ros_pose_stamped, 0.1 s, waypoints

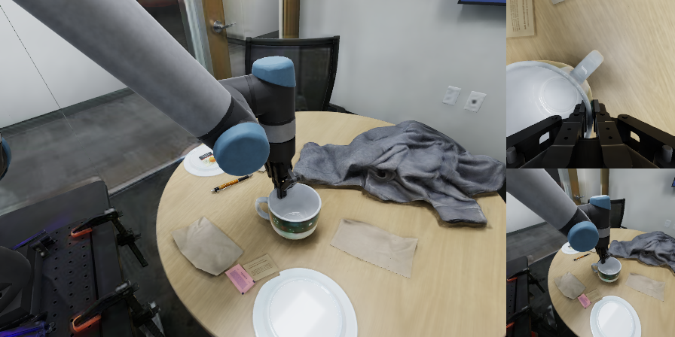R 579 -45 77, -1 -6 -100, 4 100 -6, 7. Camera 316 -423 524, 35 69 -63, 86 -51 -8
pose: {position: {x: 0.5787, y: -0.0451, z: 0.0770}, orientation: {x: -0.018, y: -0.999, z: 0.030, w: 0.002}}
gripper: {position: 0.0066}

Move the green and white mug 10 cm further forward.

pose: {position: {x: 0.5777, y: -0.0457, z: 0.0762}, orientation: {x: -0.019, y: -0.999, z: 0.030, w: 0.004}}
gripper: {position: 0.0467}
